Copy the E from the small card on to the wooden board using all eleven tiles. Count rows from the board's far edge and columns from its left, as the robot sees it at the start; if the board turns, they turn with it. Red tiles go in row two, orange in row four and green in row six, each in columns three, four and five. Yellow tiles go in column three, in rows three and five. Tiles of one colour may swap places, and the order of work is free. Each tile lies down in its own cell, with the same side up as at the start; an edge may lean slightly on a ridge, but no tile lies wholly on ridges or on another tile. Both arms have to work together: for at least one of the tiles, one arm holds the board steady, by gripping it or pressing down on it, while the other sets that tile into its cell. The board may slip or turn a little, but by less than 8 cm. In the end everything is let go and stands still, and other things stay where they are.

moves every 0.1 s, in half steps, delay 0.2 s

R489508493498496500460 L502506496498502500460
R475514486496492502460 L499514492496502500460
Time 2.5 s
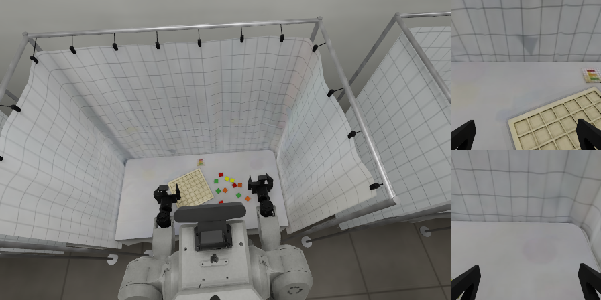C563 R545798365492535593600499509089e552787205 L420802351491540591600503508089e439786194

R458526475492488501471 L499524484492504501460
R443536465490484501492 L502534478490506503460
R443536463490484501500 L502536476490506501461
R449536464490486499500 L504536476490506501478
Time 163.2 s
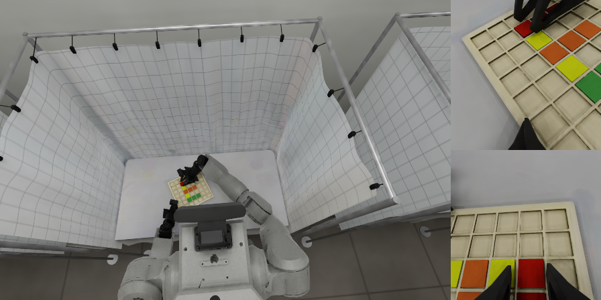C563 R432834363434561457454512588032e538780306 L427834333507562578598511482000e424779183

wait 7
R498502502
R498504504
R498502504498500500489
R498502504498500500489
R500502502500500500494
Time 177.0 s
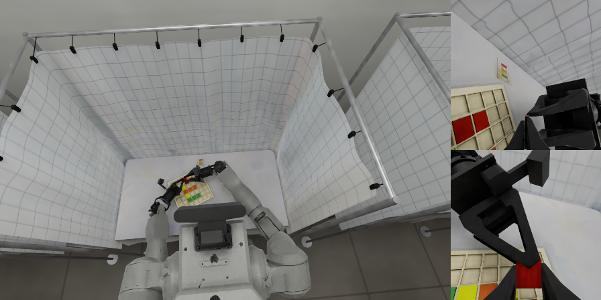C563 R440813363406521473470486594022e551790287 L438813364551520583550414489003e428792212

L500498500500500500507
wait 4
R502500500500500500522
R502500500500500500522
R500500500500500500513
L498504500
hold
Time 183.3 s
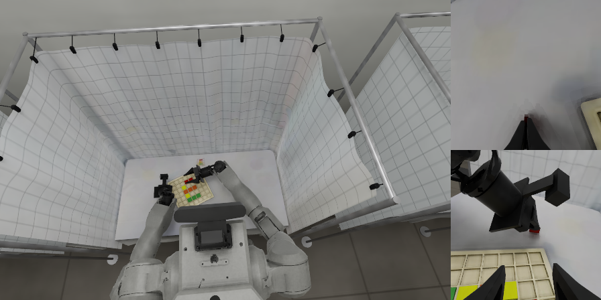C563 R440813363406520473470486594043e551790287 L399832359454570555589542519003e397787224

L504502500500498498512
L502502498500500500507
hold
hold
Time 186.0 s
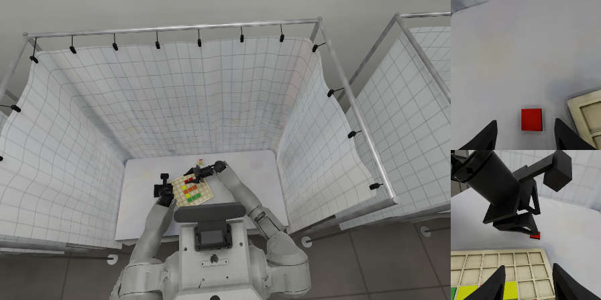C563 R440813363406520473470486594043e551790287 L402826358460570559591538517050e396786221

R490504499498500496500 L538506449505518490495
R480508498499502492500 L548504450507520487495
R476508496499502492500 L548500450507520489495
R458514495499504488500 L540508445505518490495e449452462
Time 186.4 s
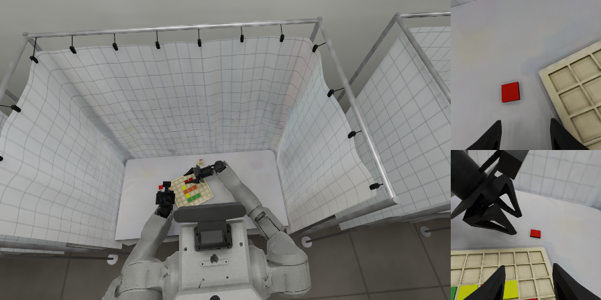C563 R440814363406522474471487595043e550790287 L411825349475569568596529507042e388779210

R436520493497504482500 L546514445505520486495e453452466
R427518490495504482500 L542514451505520486495
R424514492495504484500 L531516458505516490495
R428518494497504484500 L527518466505516490495
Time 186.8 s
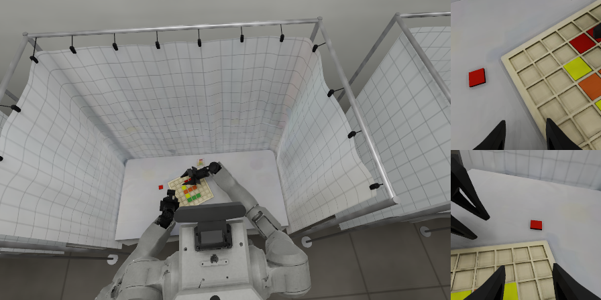C563 R432819362409533476472492596043e547789288 L421826340491567574598519494035e380771203

R428524494497504482500 L529518468505516490495
R450512496497502488500 L512514477502510494495
R446510494497502488500 L507514485500506496495
R442518495497502484500 L507514489500504498495
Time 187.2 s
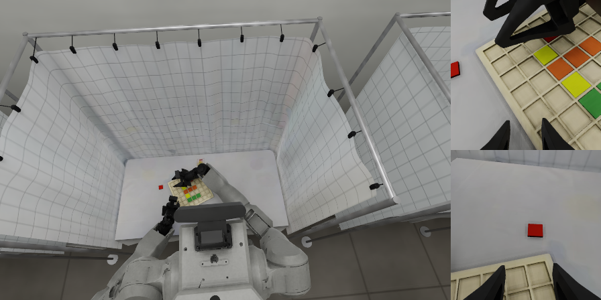C563 R419824360413543478475499597043e537788291 L427828334504564577598512485027e376766200

R440520497497502484500 L507512489500504498495
R452510496497502490500e468482526 L505512488500504498495
R456504495497500490500e476482526 L501508492500502500495
R468506499497500488500 L500506496500502500495
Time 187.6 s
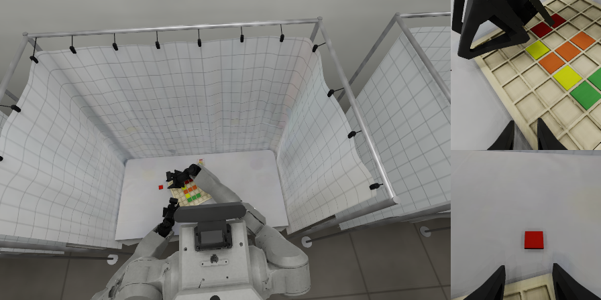C563 R409828359417551478476504597043e529786294 L428829333507563577598510483020e375764199

R473506508499502490500 L500506496498502500495
R476504504499502492500 L500504496498502500495
R480504498498502494500 L500504498500500500495
R482504499498500494500e494488520 L500504498500500500495
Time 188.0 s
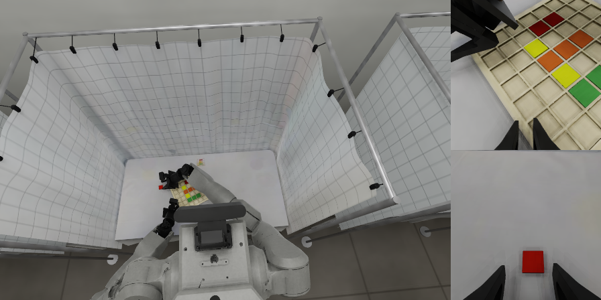C563 R403829358421556477477507597043e524783297 L428830333508563577598510482012e374764199

R480502496500500494500e494486524 L500504496500500500495
R484500505500500494500
R487500509
R490502503498500496500
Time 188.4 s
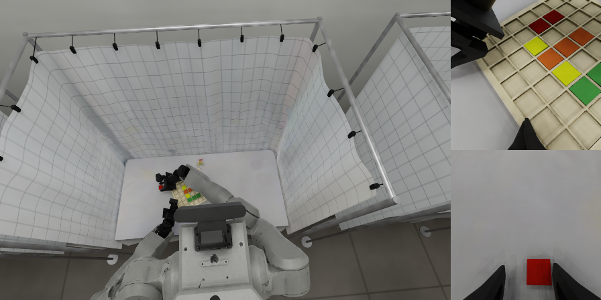C563 R400831357424560476477510597043e523781300 L428830332508563577598510482000e374764199

R492498499
R496496502e503496508
R498496502e505498508
hold
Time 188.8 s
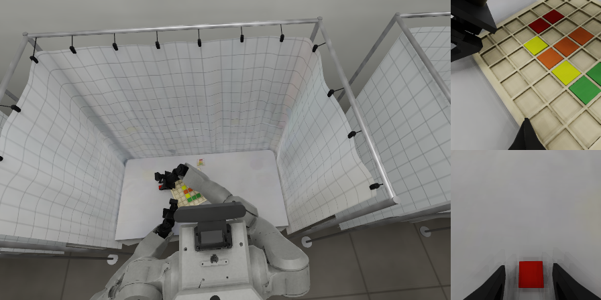C563 R399832358425561476478511597043e521780301 L428830332508563577598510482000e374764199

hold
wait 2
R500510504500502500495 L500506504
R502516506502502502495 L500512504
R502516504 L500510504
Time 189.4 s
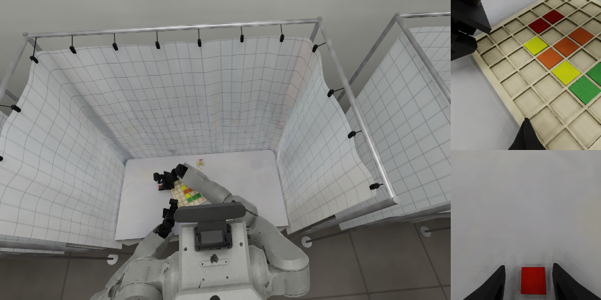C563 R398831357425561476478511597042e521779302 L428830332508563577598510482000e374764199

R502514500 L502508506
R500514500e503494512 L501506510
R500514500e505492514 L499506508
R502510502 L500506506
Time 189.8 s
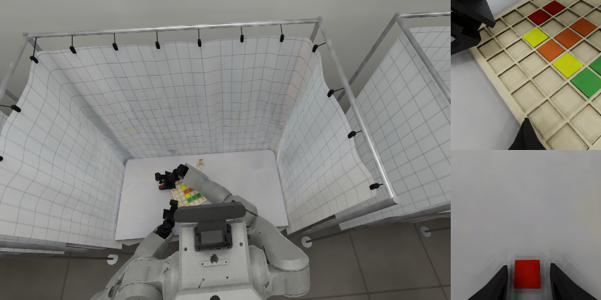C563 R398834359424561478479510597038e521779302 L428833331508564577598510482000e374764199

R502510504 L502508504
R500506500500500500478 L502510502
R502506500500500498478 L500512500
R504506498498500498489 L498510498
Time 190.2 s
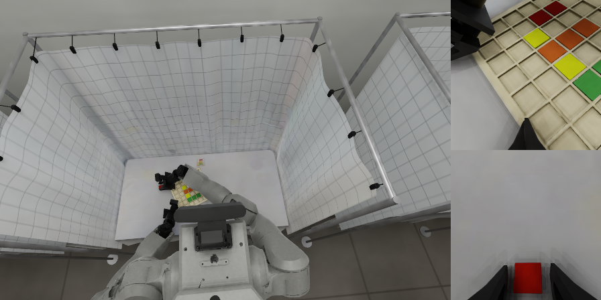C563 R398835358423560477479509597033e521778303 L428834332508563578598510482000e375765199

R504506498498500498494e505496508 L498510498
R502506498500500498494e505496508 L498510496
R502504500500500498494 L498510496
R504502502500500500504 L498510498
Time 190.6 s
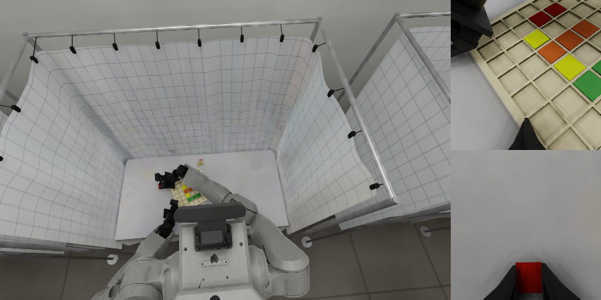C563 R397835358424560477479510597022e521778304 L428834333508562578598511482000e375765199

L498508498
L498508496
L498508496
L498508496
L498508496
L498508496
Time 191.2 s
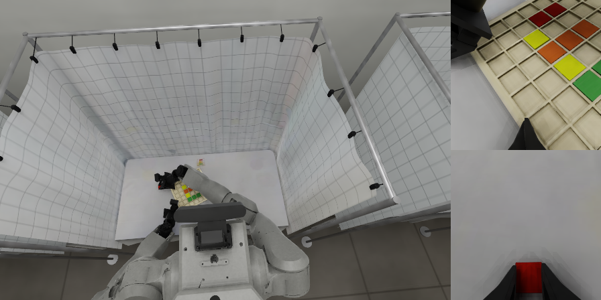C563 R397835358424560477478510597022e521778304 L428834333508562578598510482000e375765199

L498508496
L498508496
R500484502 L498508496
R500466502 L498508496
R514454505498498500500 L498508496
R522442506498494502500 L498508496
R543456511498492500500 L498508496
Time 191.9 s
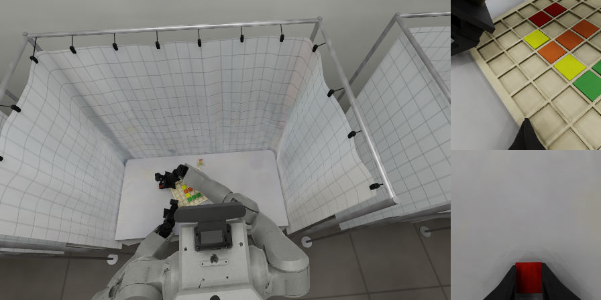C563 R399834358425562477479511597022e523778305 L428834333508562578598510482000e375765199

R563472521498490498500 L498508496
R563484521498492496500e552488530 L498508496
R564490523498492494500e550486530 L498506498
R567492519498490494500 L498508496
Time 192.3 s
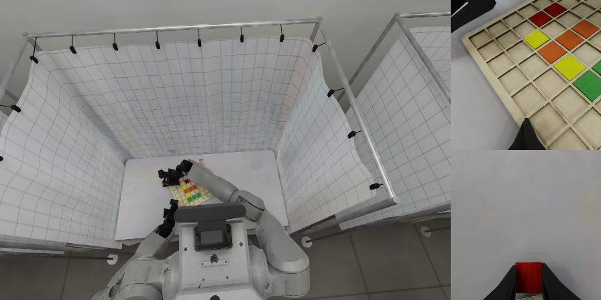C563 R408827360427562471473513596022e531777309 L428834333508562578598510482000e375765199

R567490517498490494500 L498508496
R565490517501488492500 L498508496
R567492517501486490500 L498508496
R561494519503488490500 L498508496
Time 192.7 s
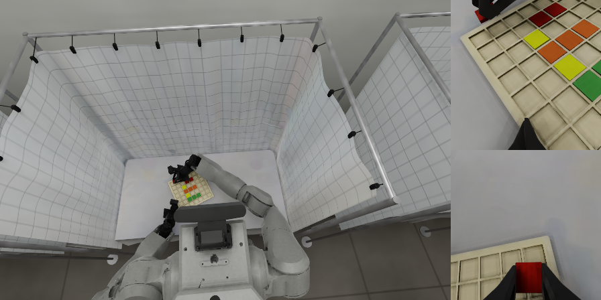C563 R422827365433566466469516594022e541775314 L428834333508562578598510482000e375765199

R553494518503490488500 L498508496
R543496511503488488500 L498508496
R529494508503490490500 L498508496
R519496508502492494500 L498508496
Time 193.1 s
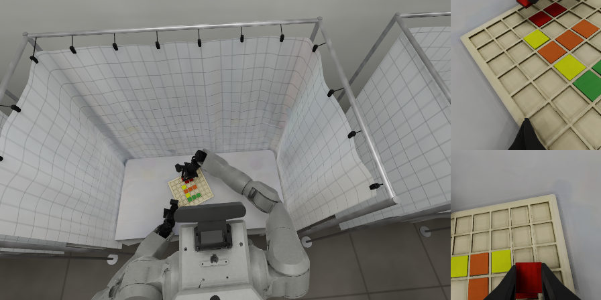C563 R436828368442572462463518591022e547772318 L428834333508562578598510482000e375765199

R512500503500492496500 L498508496
R499502492 L498508496
R487502489 L498508496
R479502484 L498508496
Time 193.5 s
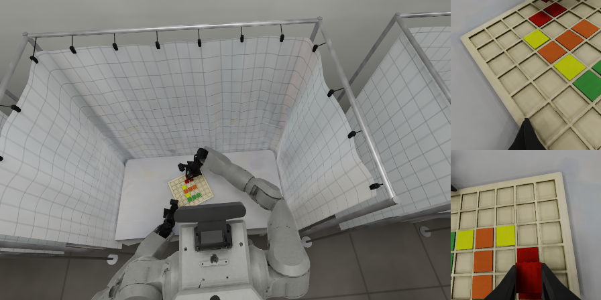C563 R441828370448575461460519590022e550769321 L428834333508562578598510482000e375765199

R477502482 L498508496
R479500482 L498508496
R481502482 L498506498
R481504482 L498504498
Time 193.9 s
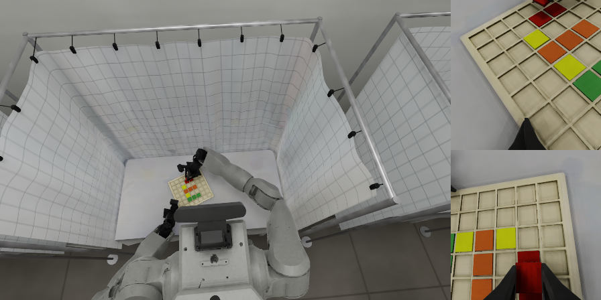C563 R439829369448576460459519589022e548769321 L428834333508562578598510482000e375765199

R485502485 L498504498
R487498489 L500504498
R491496491 L498504498
R491496493 L498504496
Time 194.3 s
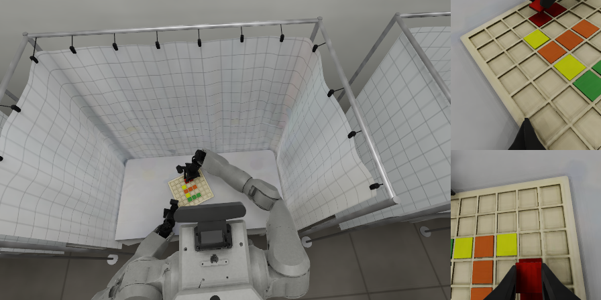C563 R438830367448576460459519589022e548770320 L428834333508562578598510482000e375765199

R491496493 L498504496
R491496493 L498504498
R492498493 L500504500
R494498496 L500504498
R498500498 L498504496
R500500500 L498504496
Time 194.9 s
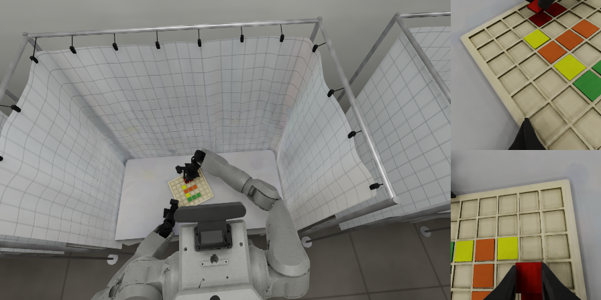C563 R437830367448575460458519589022e547770320 L428834333508562578598510482000e375765199

R500500500 L498504498
hold
R496500500 L500502500
R492502499
R488508495
R487512493 L498504498
R491514489 L498504496
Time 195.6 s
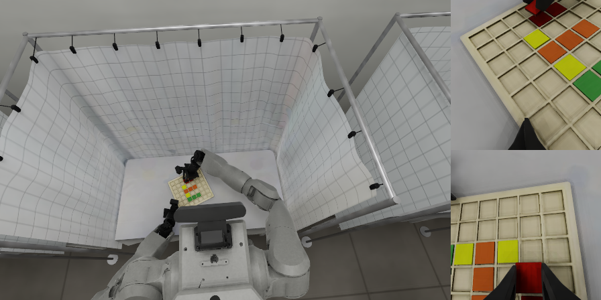C563 R436830366448575459458519589022e546770320 L428834333508562578598510482000e375765199

R493514489 L498502496
R493512491 L498504498
R492512493
R491510491
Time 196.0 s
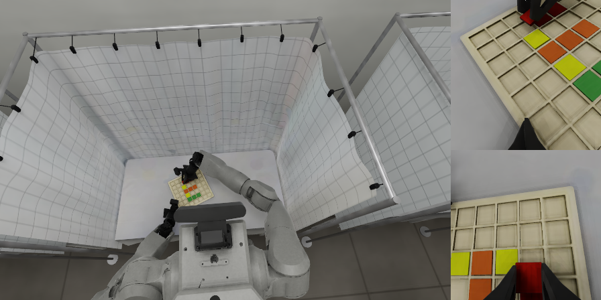C563 R434832365448575459458519589022e545771319 L428834333508562578598510482000e375765199

R494508494
R498504496 L498502498
L500502498
L500504498
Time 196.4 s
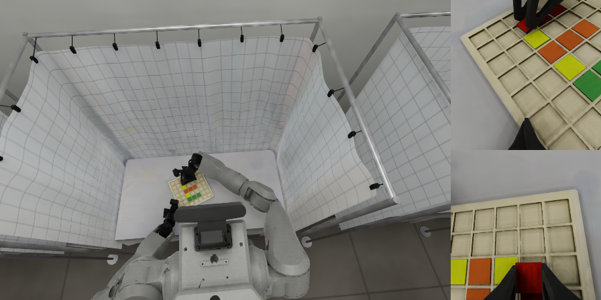C563 R433833363448575459458519589022e543771318 L428834333508562578598510482000e375765199

L498502498
L498502498
L498504498
L498502498
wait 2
R500504506
R499508512
R497508514
R493506511
R493506511
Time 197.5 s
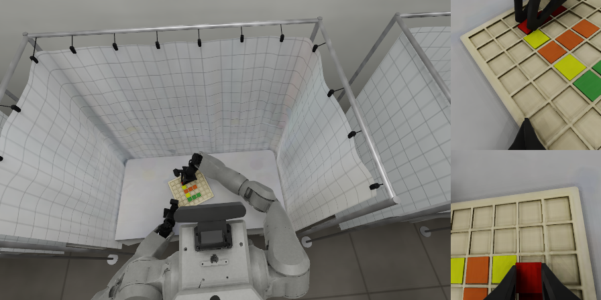C563 R433834364448574458458520588022e543771318 L428834333508562578598510482000e375765200

R493506513
R491506507
R488506503
R488506499
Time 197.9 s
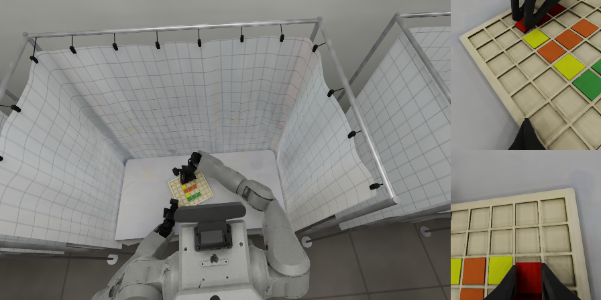C563 R432834365448574458457520588022e540770319 L428834333508562578598510482000e375765200

R488506497
R490504497
R492506497
R492506497
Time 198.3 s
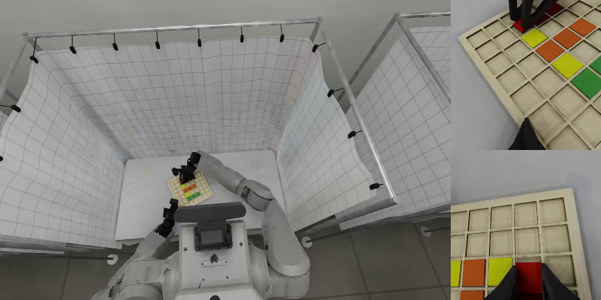C563 R431834365448575458457520588022e539770319 L427834333507562578598511482000e375765200

R492506497
R494506498
R494504498
R494504498
R496504498
R498504498
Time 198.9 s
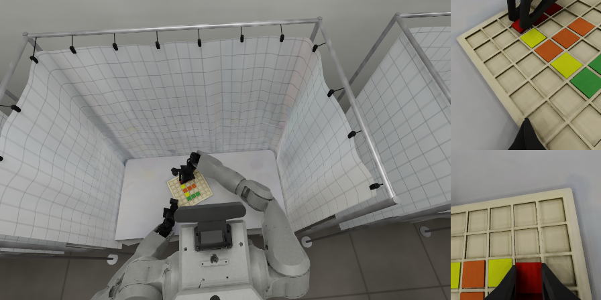C563 R430834365448575459458519589022e539770319 L427834334507562578598511482000e375765200

R500504498
R500504498
R500504498
R500504498
R500504498
R500504498
R500504498
R500504498
hold
R494502496500494498500
R491502493500490498500
R490502495500492500500
R492502495
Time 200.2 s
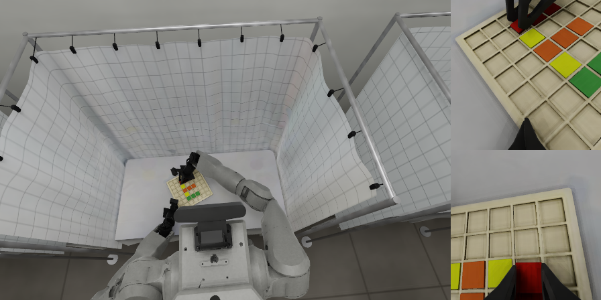C563 R429834365449575458457519588022e538770319 L427834334507562578598511482000e375765200

R500502496
R504502496
R504502496
R504502496
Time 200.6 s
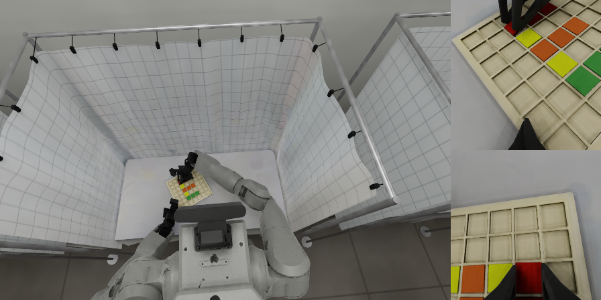C563 R428834365449575458454518587022e536769320 L428834333508562578598510482000e375765200

R504502496
R502502496
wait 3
R502500498500500500514
R502500500500500500510
R500496500500500500507
R500494504
R510484505504510500500 L502492504
